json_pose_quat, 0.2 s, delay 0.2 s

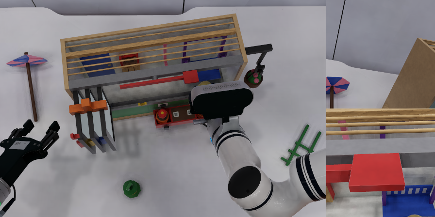R 424 -88 123, 73 12 -68, 16 -99 0, 31. L 330 238 190, 81 -31 -50, -16 -93 33, 53. Camera 156 4 868, 30 0 -96, -1 -100 0
{"right": {"position": [0.424, -0.088, 0.123], "rotation": [0.031, -0.913, -0.073, -0.400], "gripper": 0.031}, "left": {"position": [0.330, 0.238, 0.190], "rotation": [0.184, 0.866, 0.008, 0.465], "gripper": 0.053}}

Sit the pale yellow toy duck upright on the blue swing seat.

{"right": {"position": [0.445, -0.087, 0.124], "rotation": [0.030, -0.912, -0.072, -0.402], "gripper": 0.025}, "left": {"gripper": 0.054}}
